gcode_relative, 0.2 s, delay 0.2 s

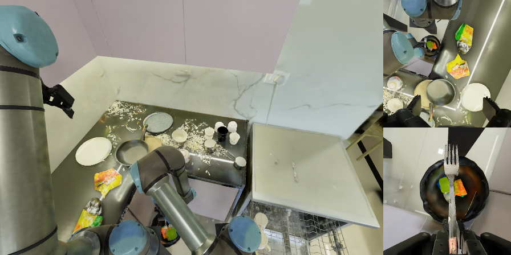R 248 170 -354, 0 0 -100, -1 100 0, 14. L 250 367 599, 12 4 -99, -7 100 3, 87. Camera -126 -28 935, 68 -1 -74, -3 -100 -2

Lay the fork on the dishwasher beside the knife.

T1 G91 G1 X-1.0 Y-2.5 Z57.0 A0.0 B0.1 C-0.8 S0.2
T2 G91 G1 X0.0 Y0.0 Z0.0 A0.0 B0.0 C0.0 S87.6
